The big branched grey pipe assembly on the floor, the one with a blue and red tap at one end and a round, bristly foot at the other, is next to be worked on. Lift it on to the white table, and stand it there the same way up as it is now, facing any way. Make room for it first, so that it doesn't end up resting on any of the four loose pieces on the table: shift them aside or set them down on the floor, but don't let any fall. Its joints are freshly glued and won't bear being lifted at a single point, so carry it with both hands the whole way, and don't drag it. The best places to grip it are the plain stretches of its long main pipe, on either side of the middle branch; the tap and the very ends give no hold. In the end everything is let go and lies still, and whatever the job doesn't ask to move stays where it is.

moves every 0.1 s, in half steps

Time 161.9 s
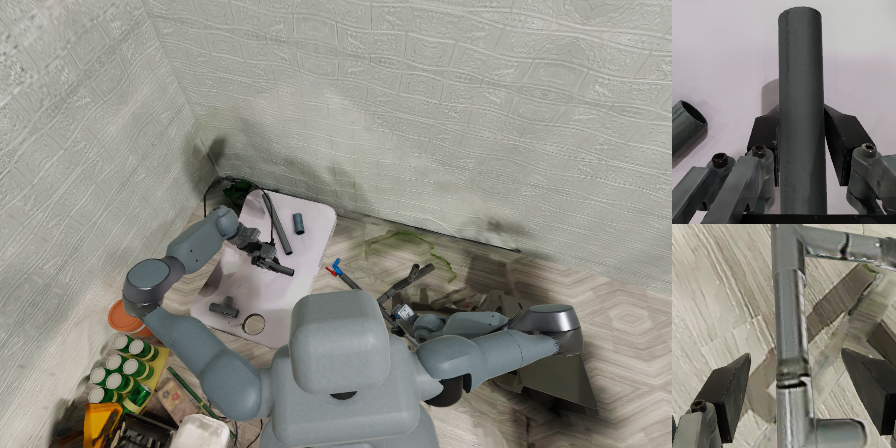C559 R547869359481592535571489570061e632742316 L436828395548586485469501405026e378720333

L425500488
L425502488
L425502488
L425502488
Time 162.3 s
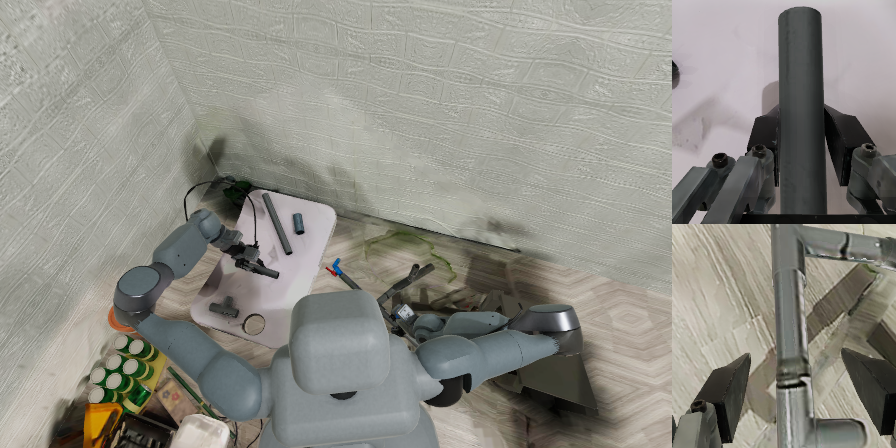C559 R547869359481592535571489570061e632742316 L423828392548586485469501405026e374721328

L433506491
L443508492
L466508493
L474518494
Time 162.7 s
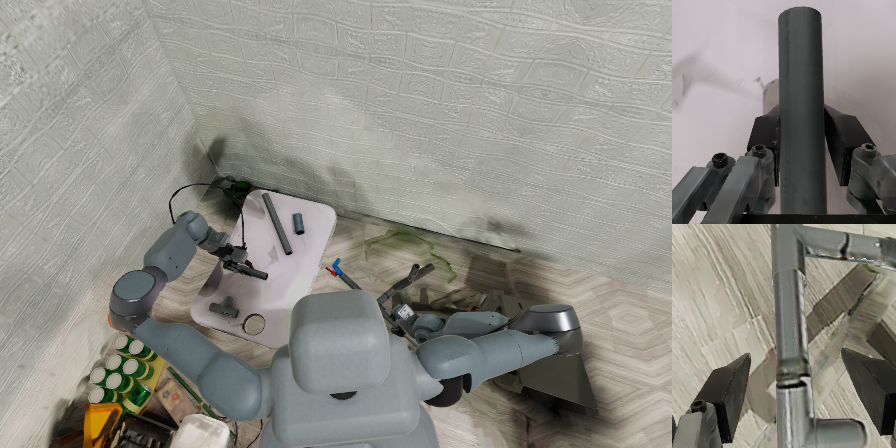C559 R547869359481592535571489570061e632742316 L414829392548587485469501405026e373721326

L479524494
L481520494
L489518496
L494518498
